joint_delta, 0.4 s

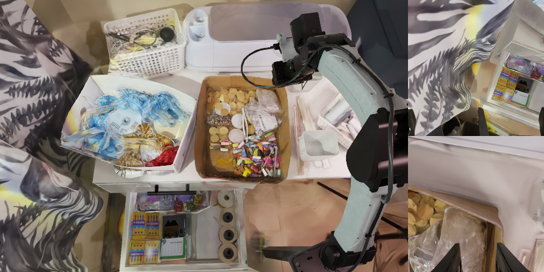R joints -11 124 107 -53 -5 -2, 496 -391 112, 36 2 -93, -13 -99 -7, 29. L joints 14 76 97 -83 6 11, 275 361 316, 48 1 -88, 3 -100 0, 98. Camera 147 -10 776, 36 -14 -92, -36 -93 0

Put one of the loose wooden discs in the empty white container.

R583464477497542542501
